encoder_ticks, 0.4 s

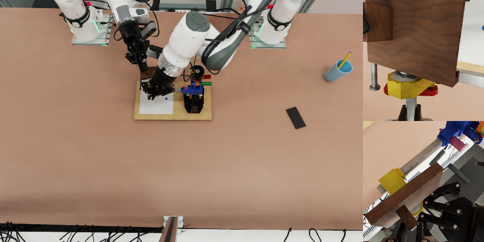R joints -30 -71 95 -139 162 172 142, 404 -125 284, 88 36 -32, -3 71 70, 16. L joints -44 31 -6 -95 -13 154 134, 504 -95 239, 18 -46 -87, -6 88 -47, 12. Camera 840 27 936, -32 0 -95, -1 100 0
1704,1243,3125,466,3896,4000,3665,16,1548,2396,1975,967,1900,3798,3572,12

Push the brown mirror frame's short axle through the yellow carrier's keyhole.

1705,1247,3135,445,3908,3973,3668,0,1557,2398,1965,972,1900,3785,3581,0
